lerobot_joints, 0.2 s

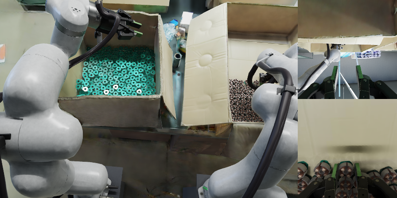R joints -10 34 -16 -105 14 138 -31, 588 -576 61, 0 0 -100, 0 -100 0, 36. L joints 2 -1 0 -113 -63 108 -74, 584 124 435, 15 -84 -52, 98 18 -1, 41. Camera -18 38 1163, 38 2 -92, 8 -100 1
{"right_j1.pos": -9.7, "right_j2.pos": 34.5, "right_j3.pos": -16.0, "right_j4.pos": -104.8, "right_j5.pos": 13.8, "right_j6.pos": 137.6, "right_j7.pos": -31.4, "right_grip.pos": 40, "left_j1.pos": 2.0, "left_j2.pos": -1.3, "left_j3.pos": 0.1, "left_j4.pos": -113.2, "left_j5.pos": -62.6, "left_j6.pos": 107.6, "left_j7.pos": -73.5, "left_grip.pos": 45}

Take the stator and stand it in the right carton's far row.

{"right_j1.pos": -8.5, "right_j2.pos": 29.0, "right_j3.pos": -17.4, "right_j4.pos": -105.1, "right_j5.pos": 11.6, "right_j6.pos": 132.5, "right_j7.pos": -29.9, "right_grip.pos": 40, "left_j1.pos": 2.0, "left_j2.pos": -1.3, "left_j3.pos": 0.1, "left_j4.pos": -113.2, "left_j5.pos": -62.6, "left_j6.pos": 107.6, "left_j7.pos": -73.5, "left_grip.pos": 44}
